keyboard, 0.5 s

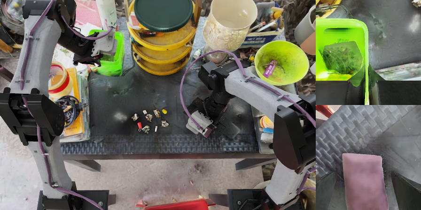R 171 786 221, -29 84 -45, -78 6 62, 87. L -185 654 388, 56 83 -1, -10 5 -99, 1. Camera 815, 1 94 35, 100 -1 0

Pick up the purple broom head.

R> x37 L> d39 f1 s48 x1
